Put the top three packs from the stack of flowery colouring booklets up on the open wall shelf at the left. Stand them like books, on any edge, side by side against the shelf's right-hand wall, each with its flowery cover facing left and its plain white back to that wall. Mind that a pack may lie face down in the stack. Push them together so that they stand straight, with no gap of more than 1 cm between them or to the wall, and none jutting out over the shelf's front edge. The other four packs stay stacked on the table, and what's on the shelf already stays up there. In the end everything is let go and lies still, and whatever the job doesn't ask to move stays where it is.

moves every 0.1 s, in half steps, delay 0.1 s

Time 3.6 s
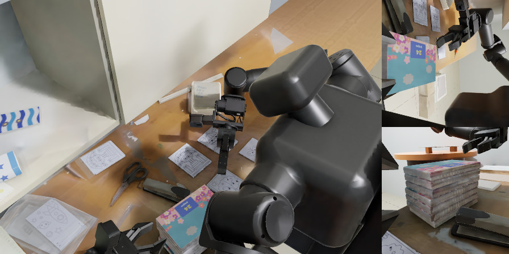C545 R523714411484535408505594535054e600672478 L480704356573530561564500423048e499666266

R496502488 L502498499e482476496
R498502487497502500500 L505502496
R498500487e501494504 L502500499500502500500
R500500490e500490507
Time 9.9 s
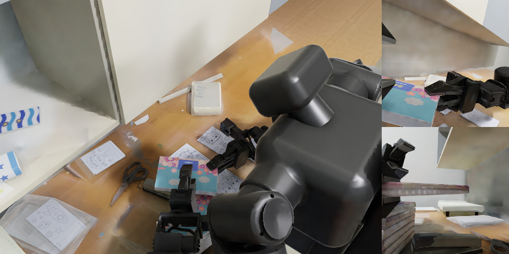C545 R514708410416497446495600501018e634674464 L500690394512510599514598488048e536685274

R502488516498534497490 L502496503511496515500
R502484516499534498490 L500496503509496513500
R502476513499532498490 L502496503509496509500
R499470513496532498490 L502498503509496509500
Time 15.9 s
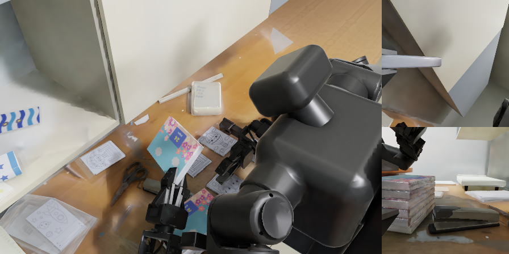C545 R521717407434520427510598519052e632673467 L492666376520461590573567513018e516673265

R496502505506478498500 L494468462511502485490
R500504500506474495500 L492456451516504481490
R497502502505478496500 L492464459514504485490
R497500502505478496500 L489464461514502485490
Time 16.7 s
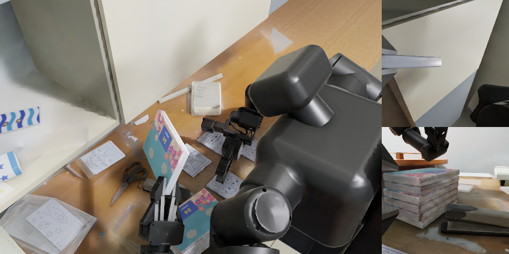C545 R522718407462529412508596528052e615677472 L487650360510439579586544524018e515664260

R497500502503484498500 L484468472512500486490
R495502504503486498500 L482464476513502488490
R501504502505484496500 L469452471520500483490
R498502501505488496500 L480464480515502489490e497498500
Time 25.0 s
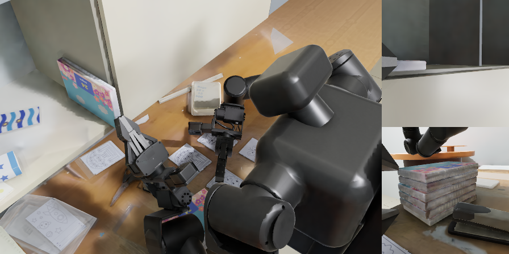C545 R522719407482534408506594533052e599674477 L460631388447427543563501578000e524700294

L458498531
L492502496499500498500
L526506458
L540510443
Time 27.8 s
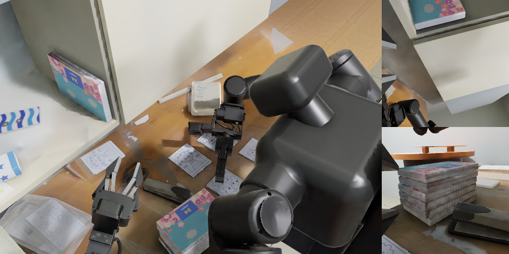C545 R522719407482534408506594533052e599674477 L468654370523488597595526481037e519671263

L523564481490520497507e502510506
L520558483493518498505
L518560484492518499500
L519566486489520498500
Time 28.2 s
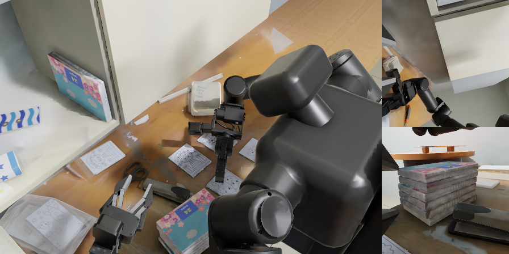C545 R522719407482534408506594533052e599674477 L473666367537494593591523465043e519672263

L518562487489518498500
L518562487487518499500
L517566485484520499500
L512558489487518499500
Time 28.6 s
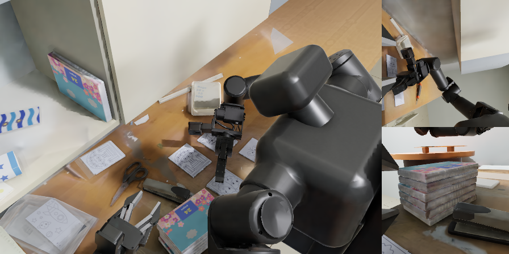C545 R522719407482534408506594533052e599674477 L478680363551503586584518450043e515671264

L508560487486518501500
L507566485481520501500
L505550489484516502500
L502548489484514502500
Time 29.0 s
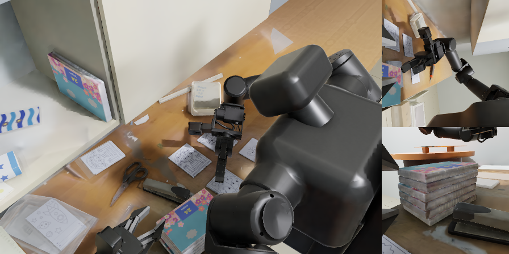C545 R522719407482534408506594533052e599674477 L480691360562512578577512437043e509671265

L501552487482516503500
L499548488485514503500
L496526495492508503500
L496522495494506502500
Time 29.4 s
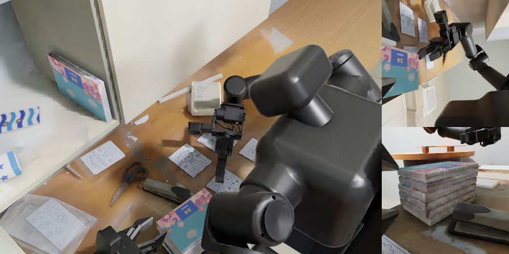C545 R522719407482534408506594533052e599674477 L481700358569521570570506429043e503669266

L497524492492506503500
L495524494491506501500e471482501
L496520495494506502500e468478501
L496516495494504502500
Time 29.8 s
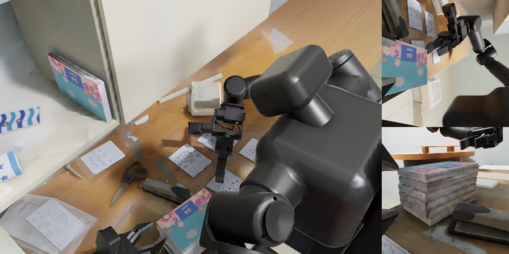C545 R522719407482534408506594533052e599674477 L480705356572525565566503425043e500668266

L498514497496504501500
L496514498496504501500
L496514498494504502500
L496512498494502502500e478482501
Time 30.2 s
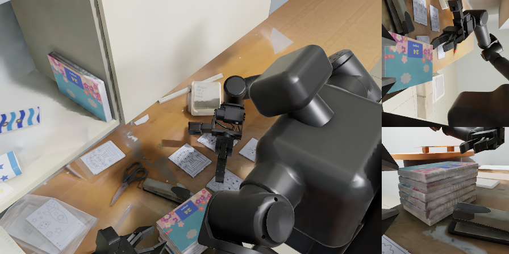C545 R522719407482534408506594533052e599674477 L480708356574528561564501423043e496666267

L497506500e484484499
L499504498
hold
hold
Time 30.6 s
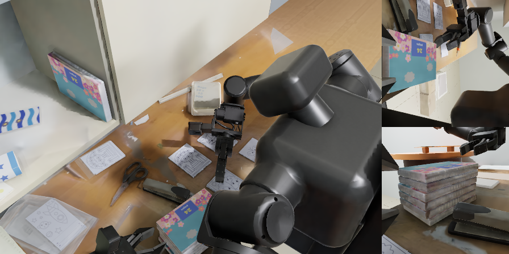C545 R522719407482534408506594533052e599674477 L480708355574530560563500422043e495665267

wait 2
L511520512
L525538521
L533534525
L531520525
L532508526
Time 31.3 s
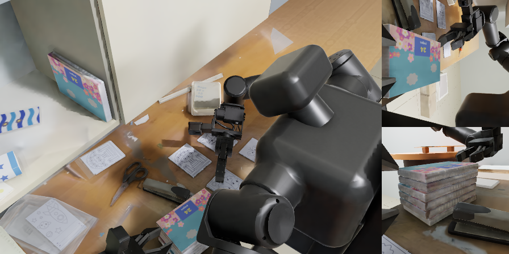C545 R522719407482534408506594533052e599674477 L486715360574530561564500423043e496668268

L533502528
L536498528
L536498528
L536498528
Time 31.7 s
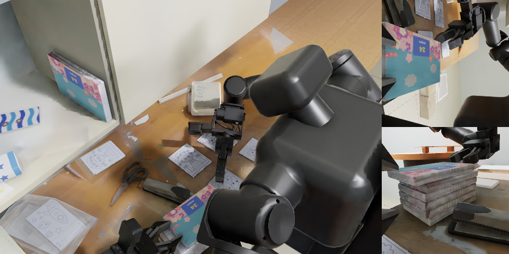C545 R522719407482534408506594533052e599674477 L492715365574530561564500423043e497669268

L536498528
L513486511
L491476491
L475460479
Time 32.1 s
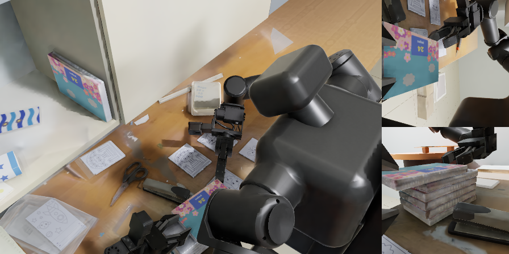C545 R522719407482534408506594533052e599674477 L495713367574529561564500423043e497668268

L472448478
L482466486
L494490495
hold
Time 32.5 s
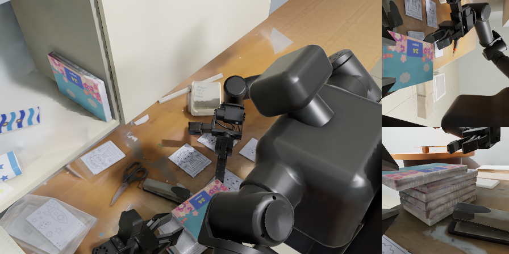C545 R522719407482534408506594533052e599674477 L491707364574529561564500423043e496664266

hold
hold
R497498485487500502495 L507488522509496513500
R492494469474498504495 L511476546518492524500
R490496460468498504490 L517470554521492529500
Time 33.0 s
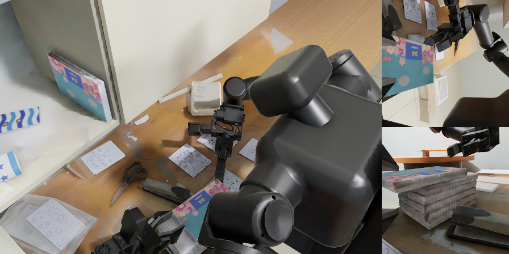C545 R521718405482525405504597525048e598676475 L492705369569532565565510425043e497665266

R490496463468500504493 L517472554521492529500
R494498468468500504490 L518472549520492527500
R494500472469500505493 L517472547520492527500
R495502484482500503460 L515474541520492527500
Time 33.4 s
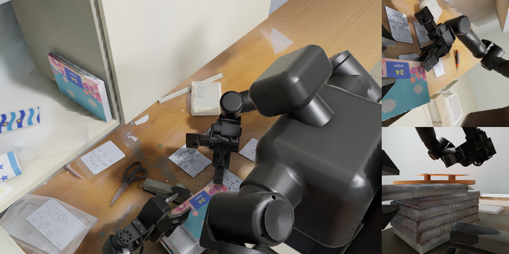C545 R519717399482502402500600502037e596682471 L495700379558536573565533432043e502668266

R501504492494500499463 L514476537519492526500
R500502497499500498476 L511480532519492526500
R500500497500500500483 L510480527520492527500
R501478502500504500483 L508482524520490527500
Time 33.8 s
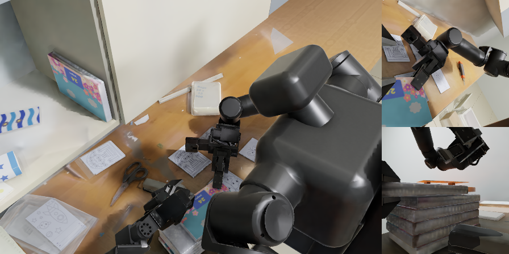C545 R519718398482501402500600501018e596683470 L498697386546536581560554442043e507672266

R502456506498506501483 L508484521520490527500
R498464511498518504490 L509486519520492527500
R494484509501528504490 L506486515520492527500
R502498506498534501490 L505486514523492528500
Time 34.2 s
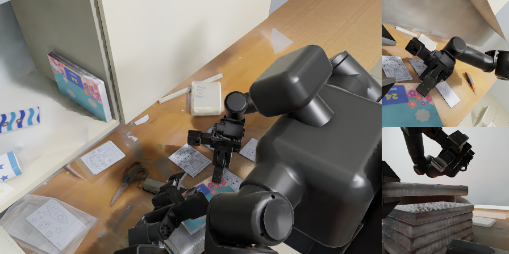C545 R518712399470500404498600501018e604681470 L499694390534532588550573454043e515676267

R501498504497536502490 L504488512523492528500
R502502503498536501490 L503490510520492527500
R504500505497536500490 L501490509519492526500
R503498508497534500490 L500490507519492523500
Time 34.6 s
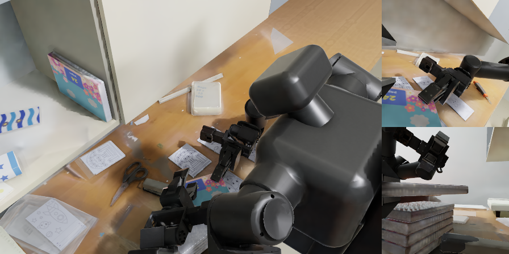C545 R517712401446499416496600501018e618680468 L500692392523524594536588469043e523680269

R503498508497534500490 L500492507518494521500
R499496508497534500490 L501494504515494521500
R501496509497534500490 L499494506515492521500
R500494510499534498490 L501494504514492519500
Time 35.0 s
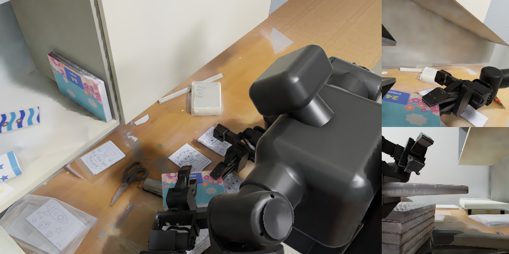C545 R516711404427497432496600500018e630677465 L500691394516516598522596481043e531683272

R501494512498532497490 L502494503515494517500
R498490514498532497490 L501494502513496515500
R496490518498534497490 L500498503511496515500
R495486521499534498490 L498498504511494515500
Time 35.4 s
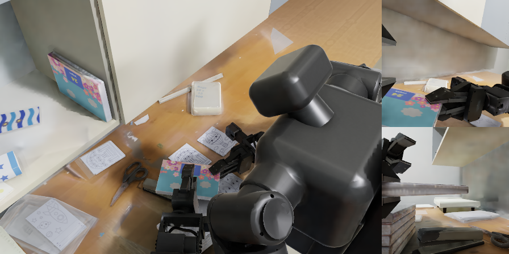C545 R515709408412499452498600501018e638675460 L501690394511508599511599491043e537685275

R494484522499532498490 L500496503509494513500
R488470528499532498490 L498496501507496510500e515502507
R485462531499532498490 L501496502507498510500e508500501
R486450528498528501490 L501498502506498508500
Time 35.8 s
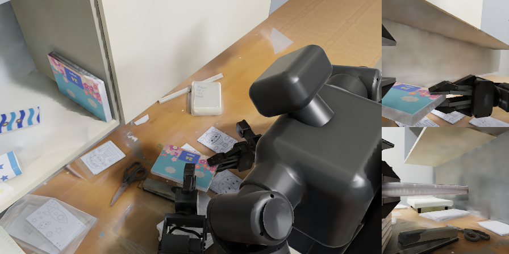C545 R513705414404500474500600502018e642676455 L501689395508503600503600497043e541686277

R489448523498524501490 L501498502504498505500
R491452519498520501490e517510465
R495460511498516501490e515510467 L502498499502500503500
R497468510498512501490
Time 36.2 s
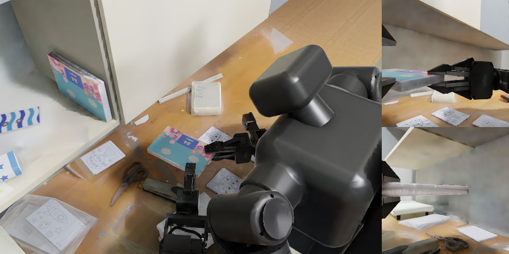C545 R511696418401500488500600501018e645677450 L501689395508501600501600499043e542686277

R499472506498510501490 Le496492491
R498478504500508500490 Le495492489
R498482501499506498490
R500484503497506500490
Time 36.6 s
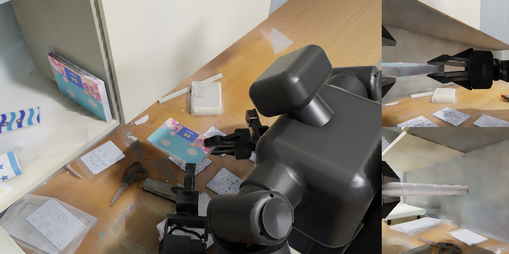C545 R511692419400501494501600501018e646678447 L501689395507501600500600499043e542686276

R501486502
R500488500500504500490 L500498500501498502500
R498486501500506500490e504508482
R500488500 Le494494492
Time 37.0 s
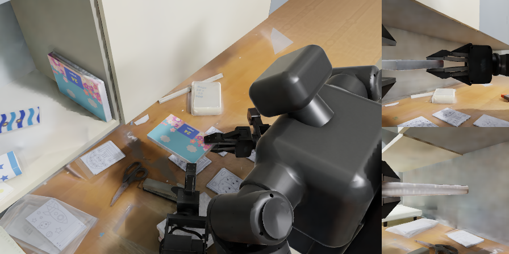C545 R510689419400500497500600500018e646679446 L501689395507501600500600499043e542686276

R501494502 Le492496493
R500498503
hold
hold
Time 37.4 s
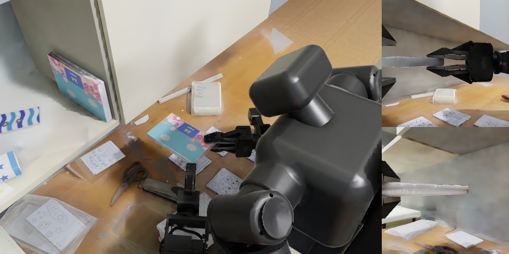C545 R511689419400500498500600500018e647679444 L501689395507501600500600499043e541686276

hold
L499500518
L502500536
L502498543
L500498544
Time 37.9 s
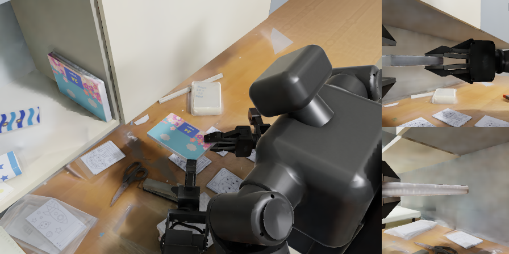C545 R511689419400500498500600500018e647679444 L501689400507501600499600499043e540688279

L500498544502502499495
L501498546502502499495e472524523
L500498527502500499460e479512513
L501500509500502500461
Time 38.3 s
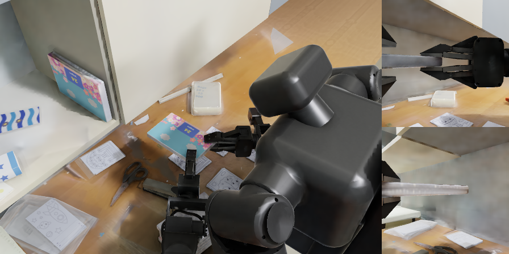C545 R511689420400500498500600500018e647680444 L502689408507500600500600500028e537693283

L500502500500500500473
L498500501500500500484
L498502501500500500484
L500502500500500500484
R500500500500500500529
R500500500500500500529
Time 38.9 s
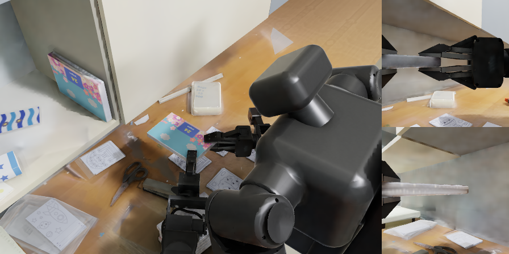C545 R511689420400500498500600500021e647680444 L502689408507500600500600500018e536693283

R500500500500500500524
R500500500500500500507
hold
hold
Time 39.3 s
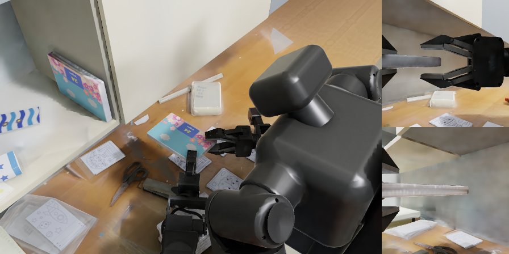C545 R511689420400500498500600500045e648677445 L502689408507500600500600500018e536692282

hold
R530500500 L494498482499500496490
R560500501 L488498464499502491490
R550506498 L489502471498502494490
R533510491510494500500 L481502484498502484490
R529508489518492504500 L475494489499504471490
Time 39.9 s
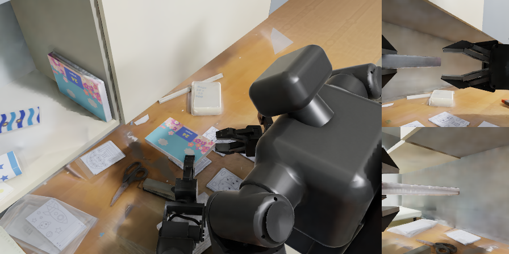C545 R519688419400498497498600502045e652670449 L500688403509500600509600500018e533690279

R520516483526488501500 L468492486499504468490
R509520479530486503500 L469488485499504468490
R502518479531484505500 L472484478502506466490
R500518480531484505500 L474480474505506466490
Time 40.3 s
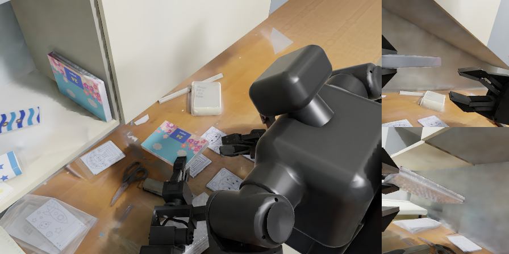C545 R522691416401497487494597522045e652668452 L494685400512496599534594500018e527688276

R500518480532486506500 L475476466506506468490
R502518479532486506500e497504500 L479472458508508467490
R501520477531484505500 L483468450511508467490
R500518480534484505500 L487466448514508468490
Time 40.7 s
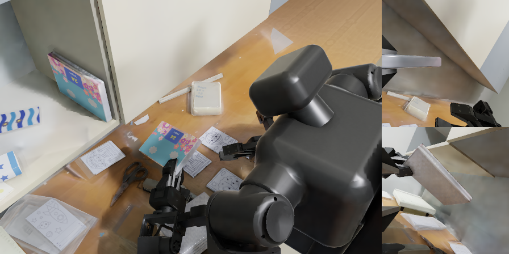C545 R522694411403497476487590542045e650668453 L490679392515485598556583504018e522683271

R500518480535484507500 L490464443515508469490
R501520482534484505500 L492462442513506471490
R500514490520490503500 L494478462507504482490
R500514490520490503500 L499478461509504486490
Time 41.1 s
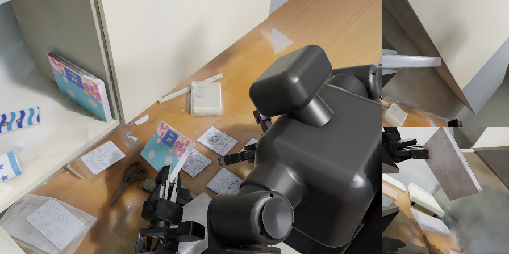C545 R522697407406499466478579558045e649669455 L488672381515473595571570508018e521676266

R500516483526488506500 L497462448515506479490
R501514487522490503500 L496470458511506482490
R501514487520490503500 L496472458511506485490
R503518483525488504500 L495462449516504481490
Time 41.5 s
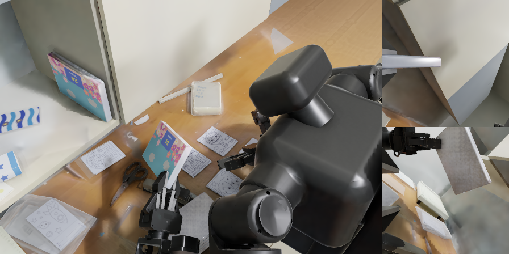C545 R522699404409501459471568568045e648669456 L487664372515461591580558512018e520671263

R502516486522490503500 L495468456514504485490
R502514489520490503500 L494466458514504485490
R502518486522488503500 L489456451519504481490
R502516489520490503500 L492464459517504485490
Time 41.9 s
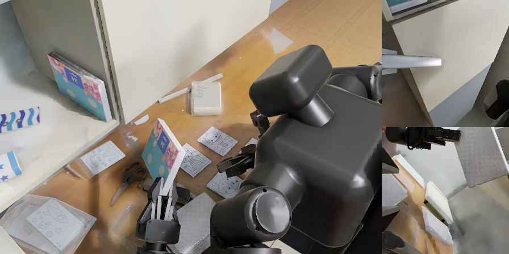C545 R523701401412506453463555575045e646669457 L485656362510448585587546517018e519666260

R502514489520490503500 L486464463517502485490
R503516488522488503500 L478454459520502483490
R502514489520490503500e498506497 L480458465517502485490
R502514489518490504500e499506496 L476458473518500487490e500496497
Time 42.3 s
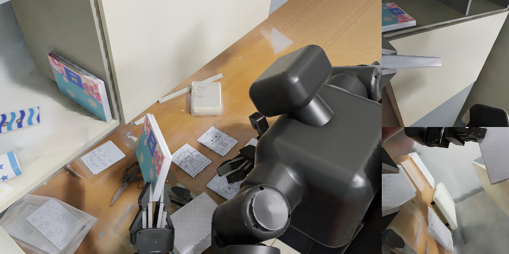C545 R523704399416511447456542579045e645670458 L481648355505437578592533521018e516662259

R502512489521490505500 L466450473521498485490e504504502
R503514490521492505500 L469452475521498487490
R502514489521490505500 L469456481520498490490
R503516488522490503500 L465458486517498490490
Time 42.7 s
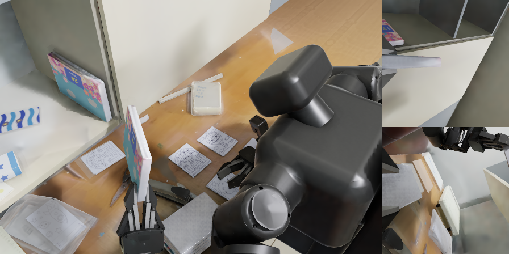C545 R524707397419516444449529581045e644671458 L474639350496427568594521527018e516662259

R502512489520490503500 L469462491516498491490e510520507
R502512489517492503500 L476468495512498493490e520530510
R503512490517492503500 L478472494512496496490
R503510490514492502500 L483478497509498499490
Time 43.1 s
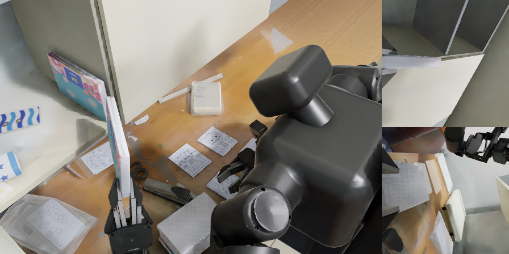C545 R524709395422521442444516581045e643671459 L468633348490422562595512530018e516664260

R502508493511494502500 L486482498507498500490
R501508494508496501500 L490486500506498498490e513520508
R502508493510494503500 L492488499e516522508
R502510493512492503500 L492488496504498499490
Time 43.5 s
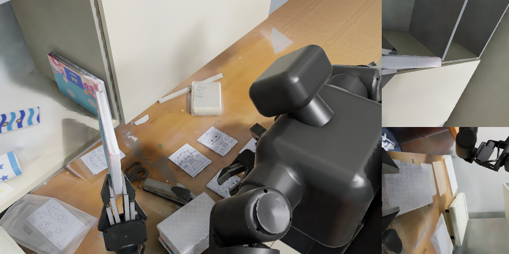C545 R524711394424524440440509580045e642672459 L465631348488420559594509532018e516667261

R502512493514494502500 L493486498504500499490
R502510493514494502500 L492488499504500499490
R504508492511494502500 L494490499504500499490e503514508
R501504494506496501500 L497492500e506512505
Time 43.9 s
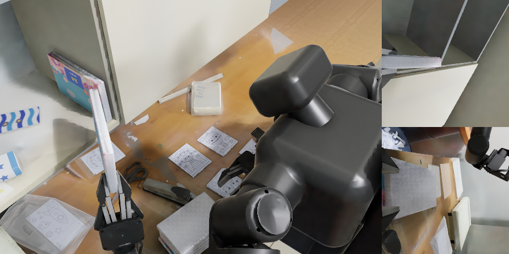C545 R525713393426528439437500578045e642672460 L463629348486419557594507533018e517668262

R500502497 L500494497
hold
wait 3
R491518491 L496500528502486499490
R480534483 L491502559502472496490
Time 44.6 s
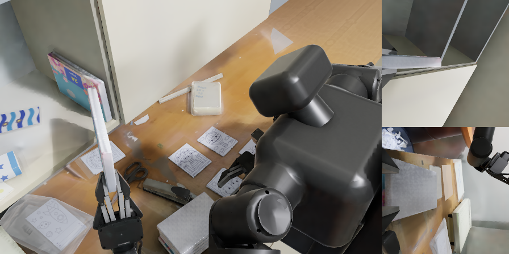C545 R524714392426529439436500577045e641674459 L463629350484419556593507536018e519673265

R482532486 L493500548503476498490
R482520486 L494498546504478499490
R478516484 L490502561503472498490
R482510486 L494500549505478496490
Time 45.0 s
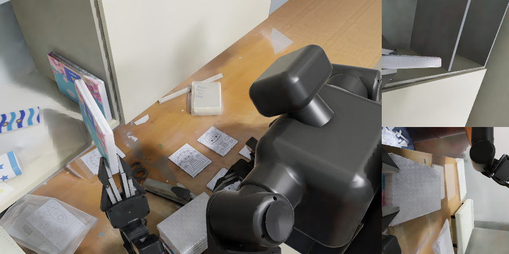C545 R520719388426529439436500577045e638680455 L461630362471419551584505554018e524687276

R481506484 L493498548505478496490
R477504482 L490502561504472495490
R481500484 L493500548505480496490
R478500484 L493502545504482499490
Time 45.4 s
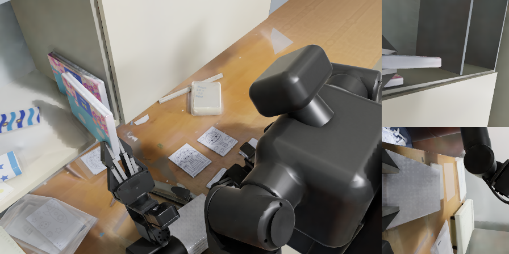C545 R516719385426529439436500577045e635685451 L459630372461419544574501567018e529698291

R475502479 L488510558502476499490
R469500475 L487514557502480496490
R468500474 L489512545503488498490e467512526
R494488495 L498512531e455500493
